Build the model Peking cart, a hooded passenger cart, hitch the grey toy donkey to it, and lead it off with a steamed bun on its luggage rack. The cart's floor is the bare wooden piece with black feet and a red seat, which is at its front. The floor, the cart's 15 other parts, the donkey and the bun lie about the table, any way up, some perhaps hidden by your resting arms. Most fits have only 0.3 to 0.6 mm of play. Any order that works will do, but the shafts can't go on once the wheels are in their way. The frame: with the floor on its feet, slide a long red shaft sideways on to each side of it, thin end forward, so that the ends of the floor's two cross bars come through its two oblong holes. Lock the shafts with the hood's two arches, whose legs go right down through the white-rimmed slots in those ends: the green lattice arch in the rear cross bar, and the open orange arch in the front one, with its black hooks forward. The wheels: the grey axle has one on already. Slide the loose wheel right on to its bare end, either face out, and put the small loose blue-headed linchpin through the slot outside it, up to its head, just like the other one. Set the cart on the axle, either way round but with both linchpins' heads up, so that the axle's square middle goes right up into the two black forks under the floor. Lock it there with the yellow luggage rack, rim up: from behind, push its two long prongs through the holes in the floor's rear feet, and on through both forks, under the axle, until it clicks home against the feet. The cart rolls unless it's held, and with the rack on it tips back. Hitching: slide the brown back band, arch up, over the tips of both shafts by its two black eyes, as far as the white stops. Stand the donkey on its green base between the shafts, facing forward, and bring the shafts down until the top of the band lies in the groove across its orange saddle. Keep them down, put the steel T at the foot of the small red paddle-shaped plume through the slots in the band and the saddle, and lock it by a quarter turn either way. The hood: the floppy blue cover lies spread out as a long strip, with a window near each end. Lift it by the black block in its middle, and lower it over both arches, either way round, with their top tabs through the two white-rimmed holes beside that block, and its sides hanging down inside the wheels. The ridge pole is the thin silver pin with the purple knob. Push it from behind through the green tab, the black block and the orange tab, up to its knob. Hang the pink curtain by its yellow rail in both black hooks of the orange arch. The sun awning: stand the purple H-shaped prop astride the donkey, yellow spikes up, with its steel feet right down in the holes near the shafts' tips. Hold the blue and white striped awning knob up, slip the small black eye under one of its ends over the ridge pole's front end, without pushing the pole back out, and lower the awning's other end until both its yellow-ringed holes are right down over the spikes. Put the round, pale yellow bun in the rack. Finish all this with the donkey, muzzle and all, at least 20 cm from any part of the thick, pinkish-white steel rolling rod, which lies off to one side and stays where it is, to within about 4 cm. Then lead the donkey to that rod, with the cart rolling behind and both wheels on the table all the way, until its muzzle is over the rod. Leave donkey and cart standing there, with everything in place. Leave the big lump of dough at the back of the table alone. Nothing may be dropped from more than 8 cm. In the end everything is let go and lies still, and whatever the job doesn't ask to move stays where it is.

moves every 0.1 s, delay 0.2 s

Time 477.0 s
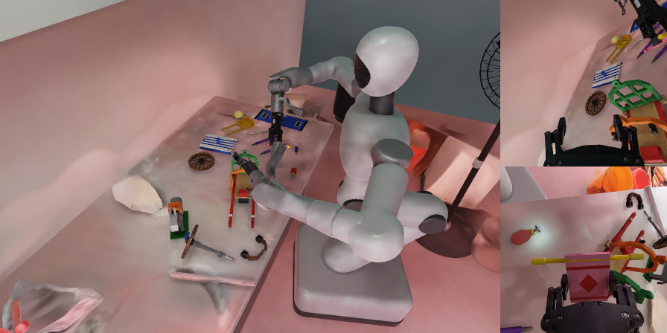C541 R532710532494571430443440444058e608656613 L498688484466520592572568511070e576652372

R478481473490503499490
R479482474491503498490
R479482473491503498490
R479482473490503498490
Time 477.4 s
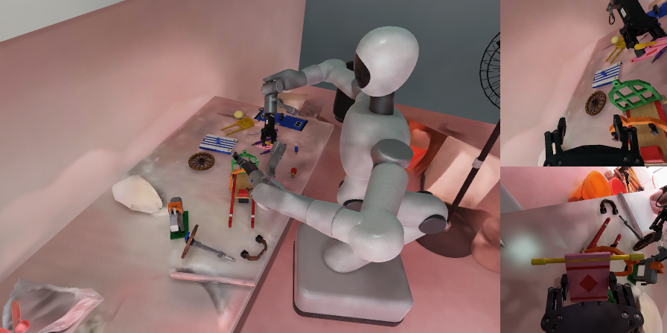C541 R524704521493561421438435455058e600658610 L498688484466520592572568511070e576652372

R479482473490502498490
R479483474490502498490
R479482474490502498490
R479483474490502497490e481514486
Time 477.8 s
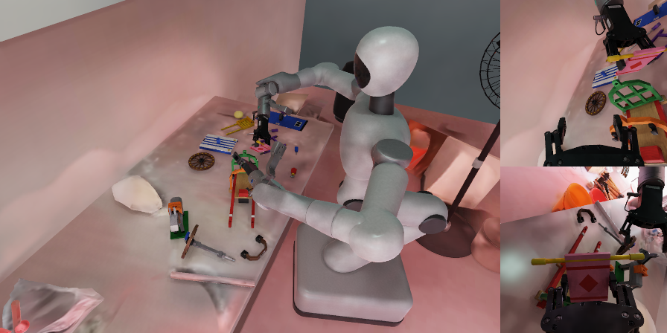C541 R515697510492549413435432467058e592661605 L498688484466520592572568511070e576652372

R479482473490502497490e481515484
R482484474491502497490
R488489484494502499490
R490490487495501499490
